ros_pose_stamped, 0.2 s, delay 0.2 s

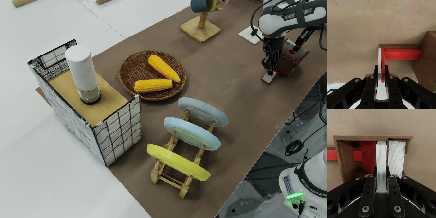R 333 -65 105, -1 1 -100, -1 -100 -1, 18. L 348 112 63, -40 -1 -92, -2 -100 2, 14. Camera 246 960 732, 35 -45 -82, -72 -69 7
right_pose: {position: {x: 0.3335, y: -0.0647, z: 0.1048}, orientation: {x: -1.000, y: 0.007, z: 0.004, w: 0.004}}
right_gripper: {position: 0.0178}
left_pose: {position: {x: 0.3485, y: 0.1121, z: 0.0627}, orientation: {x: 0.979, y: -0.009, z: -0.204, w: 0.006}}
left_gripper: {position: 0.0142}

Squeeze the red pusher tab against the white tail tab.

right_pose: {position: {x: 0.3399, y: -0.0538, z: 0.0905}, orientation: {x: -1.000, y: 0.004, z: 0.001, w: 0.003}}
right_gripper: {position: 0.0000}
left_pose: {position: {x: 0.3472, y: 0.1133, z: 0.0596}, orientation: {x: 0.978, y: -0.002, z: -0.210, w: 0.000}}
left_gripper: {position: 0.0000}
